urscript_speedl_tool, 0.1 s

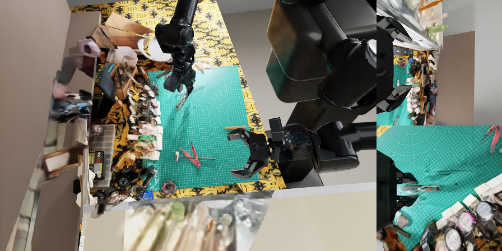R -16 993 822, 0 100 0, -87 0 48, 32. L 103 750 381, -97 24 -2, -2 1 100, 107. Camera 1040, 0 84 54, 100 0 0

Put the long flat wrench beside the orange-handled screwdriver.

speedl(in_tool([0.010, -0.005, 0.069, 0.02, -0.02, -0.01]), a=5) # right
rq_move(176) # right
speedl(in_tool([0.000, 0.000, 0.000, 0.00, 0.00, 0.00]), a=5) # left
rq_move(0) # left
